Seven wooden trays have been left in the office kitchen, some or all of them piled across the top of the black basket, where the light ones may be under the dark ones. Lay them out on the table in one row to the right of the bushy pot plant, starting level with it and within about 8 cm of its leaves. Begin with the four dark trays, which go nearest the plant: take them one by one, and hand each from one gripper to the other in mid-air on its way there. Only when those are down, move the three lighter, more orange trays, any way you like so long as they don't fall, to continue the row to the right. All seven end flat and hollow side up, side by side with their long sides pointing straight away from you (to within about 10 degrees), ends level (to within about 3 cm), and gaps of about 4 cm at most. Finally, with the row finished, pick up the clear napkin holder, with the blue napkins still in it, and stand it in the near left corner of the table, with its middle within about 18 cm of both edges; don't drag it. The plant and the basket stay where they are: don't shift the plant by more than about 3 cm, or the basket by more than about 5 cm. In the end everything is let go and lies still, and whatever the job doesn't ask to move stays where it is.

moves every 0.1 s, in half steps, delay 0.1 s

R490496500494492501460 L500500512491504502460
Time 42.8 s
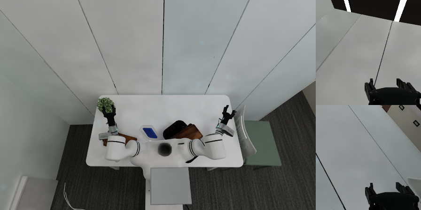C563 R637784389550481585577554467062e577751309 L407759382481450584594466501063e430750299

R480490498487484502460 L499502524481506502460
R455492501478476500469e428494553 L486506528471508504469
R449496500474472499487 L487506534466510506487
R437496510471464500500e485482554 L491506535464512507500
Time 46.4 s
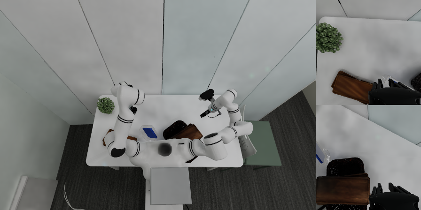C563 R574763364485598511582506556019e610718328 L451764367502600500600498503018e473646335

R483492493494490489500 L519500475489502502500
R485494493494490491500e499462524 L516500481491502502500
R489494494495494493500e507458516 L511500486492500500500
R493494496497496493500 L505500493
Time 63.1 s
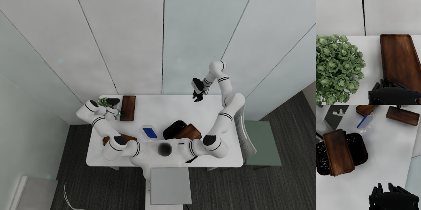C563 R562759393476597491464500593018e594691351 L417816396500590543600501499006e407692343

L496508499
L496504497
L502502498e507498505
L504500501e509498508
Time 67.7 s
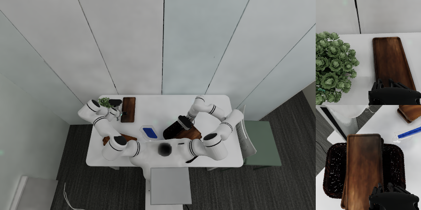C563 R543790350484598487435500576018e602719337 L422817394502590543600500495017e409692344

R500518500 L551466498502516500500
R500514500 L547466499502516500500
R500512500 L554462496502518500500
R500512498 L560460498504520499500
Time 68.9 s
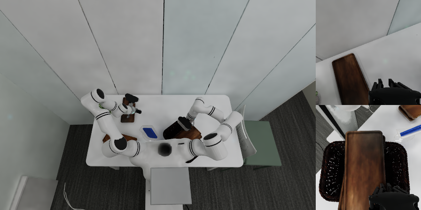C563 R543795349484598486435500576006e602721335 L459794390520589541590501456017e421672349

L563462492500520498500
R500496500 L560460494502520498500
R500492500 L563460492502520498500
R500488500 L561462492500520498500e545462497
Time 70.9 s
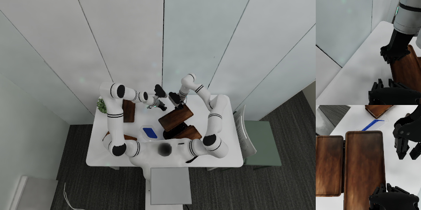C563 R530778385485598490446501584006e578706356 L509766383543587526552500415017e451649343

R486488522502502500496
R489490516
R491492515
R491492515500502500496
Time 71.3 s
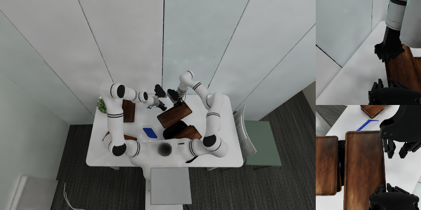C563 R529776390485598491447500585006e573703357 L509766383543587526552500415017e451649343

R491492513
R492494511
R492494511
R492494511
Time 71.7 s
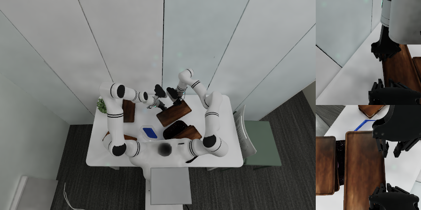C563 R528776392486599491448500585006e571701358 L509766383543587526552500415017e451649343

R495494507
R496496501
R496498499
hold
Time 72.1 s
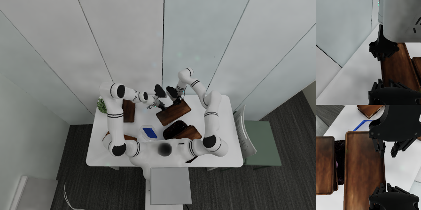C563 R527775393486599491448500585006e569701358 L509766383543587526552500414017e451649344

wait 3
L502512500
L502524498
L502518500
L502514500
L504514503502500498500
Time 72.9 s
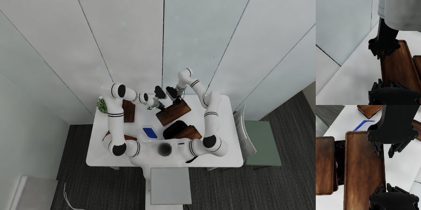C563 R527775393485598491448500585006e569701358 L509770382543587525552499415017e451651345

L502516500
L500514500
L502512498
L502512500
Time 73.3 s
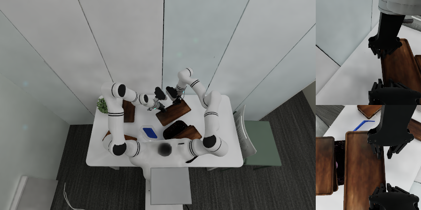C563 R527775393485598491448500585006e569701358 L509772382543587526552500415017e451654347

L502512502
L502508502502498500493
L502504502502498498493
L502502500500500498485
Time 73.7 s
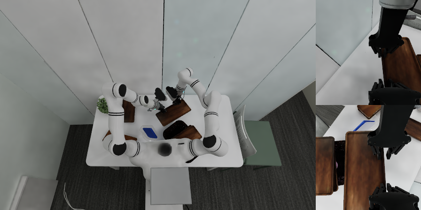C563 R527775393485598491448500585006e569701358 L509774382543586527553500415013e451656348

L500502502500500500489
L502500502500500500495
L502500502500500500495
L502500502500500500495
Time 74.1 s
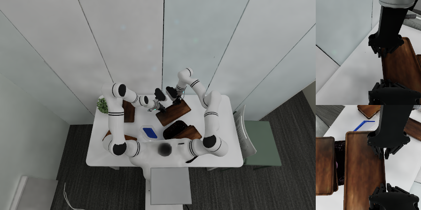C563 R527775393485598491448500585006e569701358 L509775382543586527553500415006e450656348

hold
hold
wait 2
R500500500500502500514
R500500500500502500514
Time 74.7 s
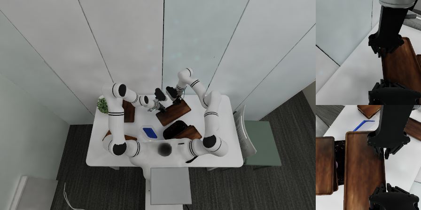C563 R527775393485598491448500585007e569701358 L510775382543586527552500415006e451656348

R500500500500500500510
hold
hold
hold
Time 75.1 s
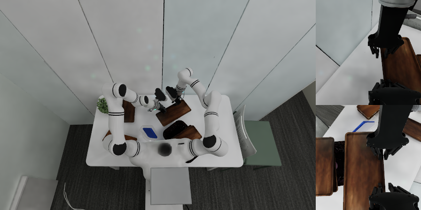C563 R526775393485598491448500585017e569700358 L510775382543586526552500415006e451656348

hold
R502486500
R502470500
R512474480 L487508504500494500495
R523486458 L474516507500488500495
R536508444498500502500 L462526507500482500495
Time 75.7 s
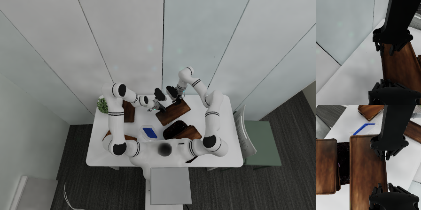C563 R528770390485599491448500585017e573700358 L508775383542586528555500416006e450657349

R538522442 L458530508500480500495
R538526444 L460530508498480500495
R533528445498500502500 L456532508498478500495
R534530443 L452536507498476500495
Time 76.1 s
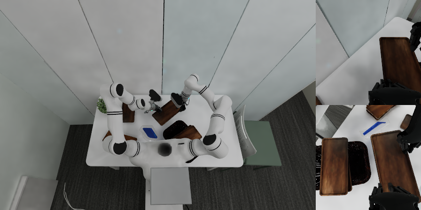C563 R535774379485598491448500585017e585707353 L499781386538586534567501426006e446661351

R534530443497502504500 L450538506498476500495
R534530443 L449538508498476500495
R534530443 L449538508498476502495e488532510
R531530445e536540452 L451536509500476502495e490532508
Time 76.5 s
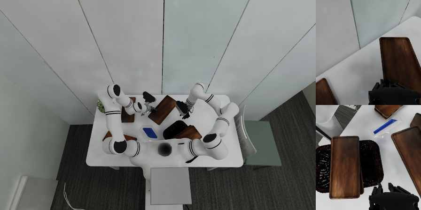C563 R541780367483598490448500585017e595714345 L488788389531586540580500439006e441668354

R531532447498500502500e532540451 L449538512500476500495
R525534444 L443542511498472500495
R521528453 L451536509500476500495
R515524466 L452536507500478500495
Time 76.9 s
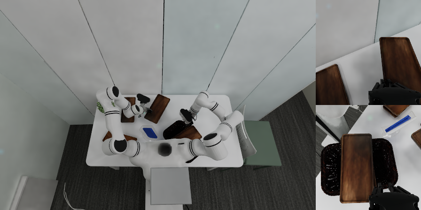C563 R547786356482598489447500585017e602720336 L477796392522586545590500456006e437675355

R511522474 L447540510498474500495
R507518477 L451536511498476500495e493530503
R503510486 L451538509498476500495
R499502496 L449540510500476500495
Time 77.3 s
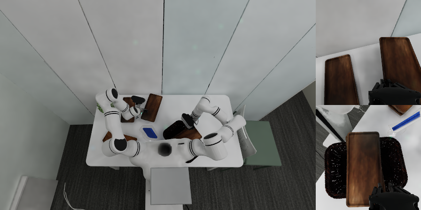C563 R549790351482598489448500585017e604723331 L466803395514586548596500473006e434682356

L452536507500478500495
L459534502498480500495
L467530504498482500495
L471526502500486500495
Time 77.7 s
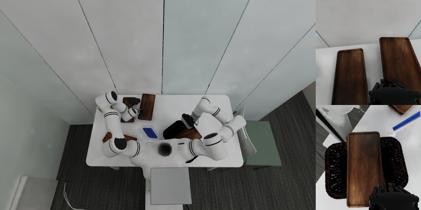C563 R549790351482598489448500585017e605723330 L457809397506586550599500489006e432688356

L478522500500488500495
L486516497498492500495
L493514495498496500495
L493516493500496500495
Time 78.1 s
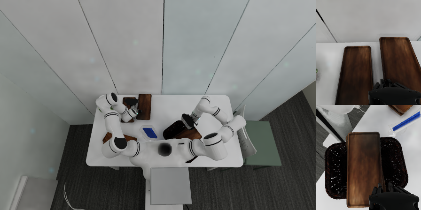C563 R549790351482598489448500585017e605723330 L452813398501586550600500497006e431692355

L496516491
L497512493500498500495
L497510493
L497510493500498500495
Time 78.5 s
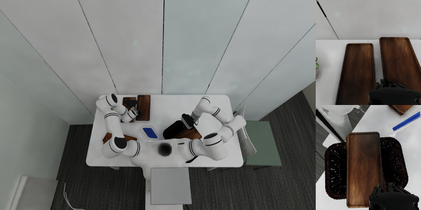C563 R549790351482598489448500585017e605723330 L450816397500586550600500500006e431694355

L497512493
L501508496
L502504498
hold
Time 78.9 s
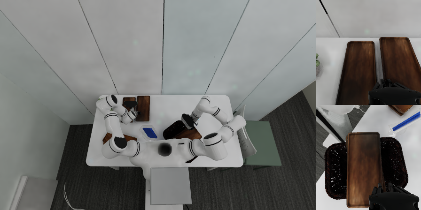C563 R549790351482598489448500585017e605723330 L450817396499586550600500501006e430696355

hold
L503502496
L503502496
hold
hold
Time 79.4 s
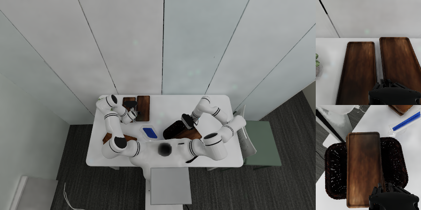C563 R549790351482598489448500585017e605723330 L450817396500586550600500500006e430696355

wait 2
R502512500 L500510500500498500495
R502524500 L500520502
R502528498 L500526502
R502526498 L500526500
R502522500 L502522498
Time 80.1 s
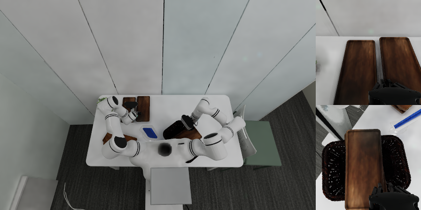C563 R549795351482598489447500585017e604725329 L450821397499586551600500501006e431700354

R500518500 L500518500
R500512500500500502493 L500510500500500502514
R500508498500500502493 L498502500500500502508
R502504500500502500485
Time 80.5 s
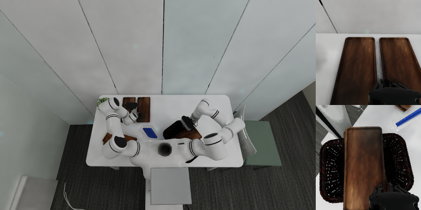C563 R549798351482598489447500585014e604726327 L450824396499586550600500501011e432703354

R500502502500500500489
hold
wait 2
L498486500
L500470500
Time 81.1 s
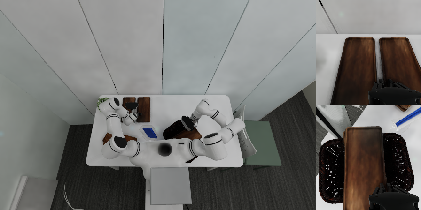C563 R549798351482598489447500585006e604726327 L450823396499586550600501501014e432701354

R500494500 L516454501500506500504
R500486500 L533444498500512500500
R500488500 L524462501500508500500
R502494502 L532468502500512500500
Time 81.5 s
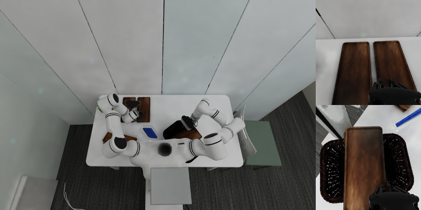C563 R549797351482598488447500585006e604726328 L454815395501587550600501496017e433693356

L550464494498518500500
L561458492498522498500
L540472496500514498500
R500486508 L542474496500514500500
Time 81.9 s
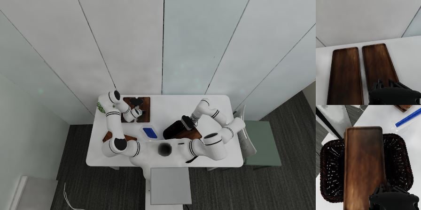C563 R549797351482598488447500585006e604726328 L463808394507587548599501484017e436686357

R499476514 L555468490498520500500
R501474516 L565462490498524500500
R502484511 L542474494498514500500
R501486527 L544474494498514500500
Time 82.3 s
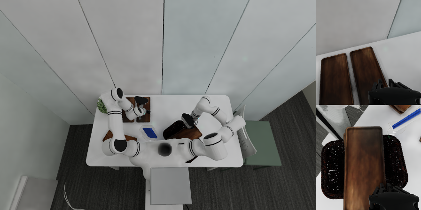C563 R549793353481598489447500585006e604723331 L473802393513588546596500471017e442680357

R501484545 L553468490498520500500
R499480557502502498496 L565462488498524500500
R499486536 L542474492498516500500
R498486540 L544474492500516500500
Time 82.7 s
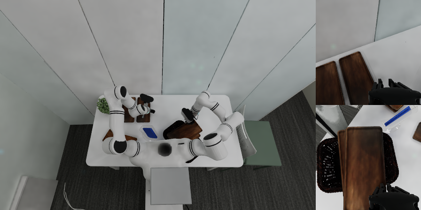C563 R550790362482598489448500585006e601720336 L484796391519588543591500459017e448672355

R502484553 L553470490498520502500
R500480563502500498496 L565464488498524502500
R498484542e477492522 L544474494500514500500
R498484542e477490522 L544474492498516500500
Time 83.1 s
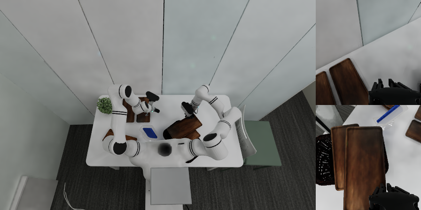C563 R550787372483598489448500585006e598716342 L494789389524589539585501447017e455665353

R498486551500500498496 L555468489498520502500
R496480562 L567462489500524500500
R495486544 L545476490498516500500
R497488538 L540476492498516500500
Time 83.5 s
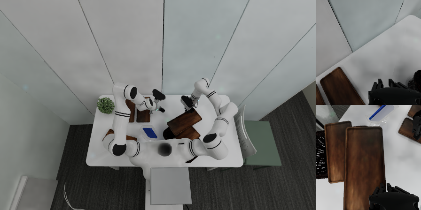C563 R550784382484598490448500585006e592712348 L504783388529589535577500436017e463659348

R498486542502500498496 L553470488498520502500
R496482550 L566464487498524502500
R497490534 L545476489500516502500
R497492526 L539480489500514500500
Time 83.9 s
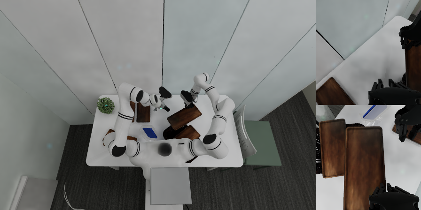C563 R550781390484598491448500586006e587708352 L514777386532590530567500426017e470655343

R498494520 L539480489498516502500
R498494520 L538478493498516502500
R499496516 L531484490500512502500
R497496514 L524490492500510500500
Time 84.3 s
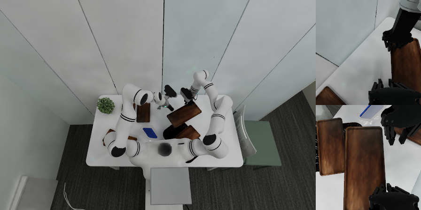C563 R550780394484598491448500586006e584705354 L522772385535590526560500420017e475653339

R498498508 L517494495500506500500e500500500
L513498496498504500500
L513500496500508502500
L513502496500506502500
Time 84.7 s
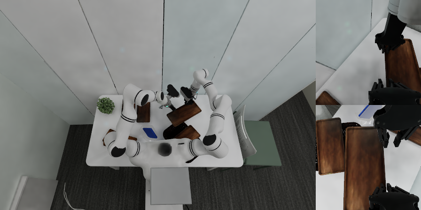C563 R550780396484598491448500586006e583704355 L525771384536590524556500417017e476653339

L512504492
L511502496500504500500
L513502496498506500500
L511502496
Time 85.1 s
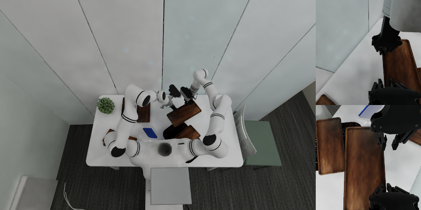C563 R550780396484598491448500586006e583704355 L528771384536590523554500416017e478654338

L505502495
L501502496
hold
hold
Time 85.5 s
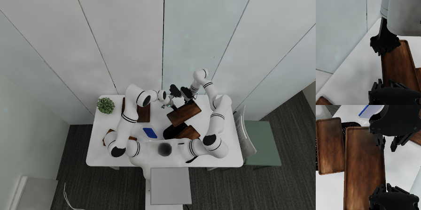C563 R550780396484598491448500586006e583704355 L529771383536591522553500415017e478655339

L501512496
L503522496500502502500
L500518498
L500516498
L498518498
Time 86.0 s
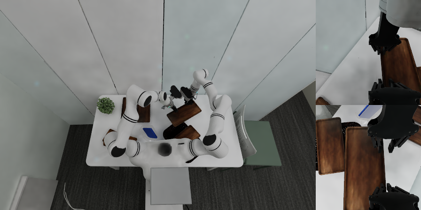C563 R550780396484598491448500586006e583704355 L529774383536591521552500415017e479656339

L500516498
L500512498
L500512498
L500512498
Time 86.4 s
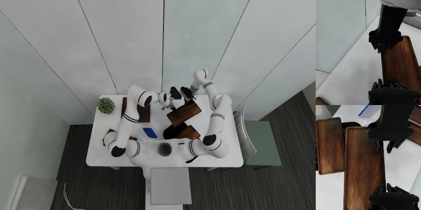C563 R550780396484598491448500586006e583704355 L529777383536591521552500414017e479658340

L500510498
L500508500500500500493
L500508500500500500493
L502504500500500500485
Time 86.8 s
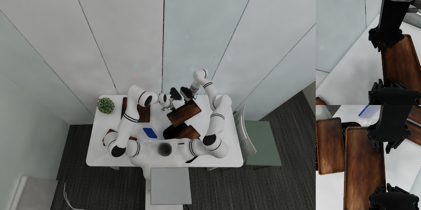C563 R550780396484598491448500586006e583704355 L529779382536591521552500415013e479659341

L502502500500500500489
L502500500500500500495
L500500500500500500495
L500500500500500500495
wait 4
R498500500500500500514
R498500500500500498514
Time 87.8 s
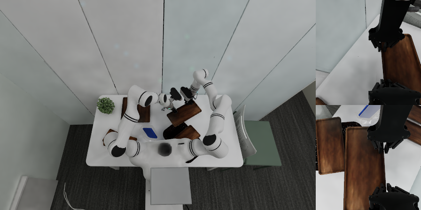C563 R550780396485598491448500586007e582704355 L529779382536591522552500415006e480660341

R500500500500500498510
hold
hold
hold
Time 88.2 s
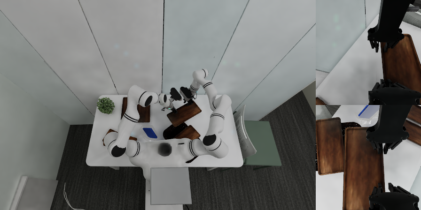C563 R550780396485598491448500585018e582704355 L529779382535591521552500414006e480660341

hold
R500486500
R500470500
R499476504 L491504504500494500495
R499490504 L482510507500488500495
R498496502 L467520510500480500495
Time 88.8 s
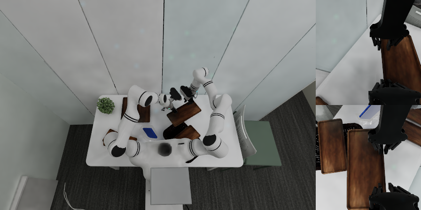C563 R550777396486599491448500585018e582703355 L528780383535591523554500416006e479660341

R498496502 L459526512500476500495
R494494476 L448530516500470500495
R491490451500498502500 L444534517500464500495
R494506438497494504500 L448532516500468500495
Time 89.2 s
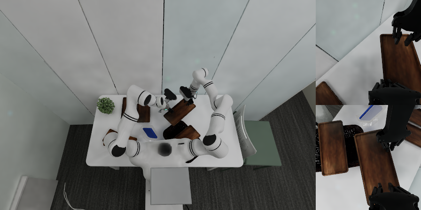C563 R549775393485599491448500585018e585704354 L520785386530591530570500428006e478662343

R496520436498494502500 L455528511500474502495
R496524438 L461524511498476502495
R492526437498496502500 L464524509498478500495
R490530435497494504500 L461526511500476500495
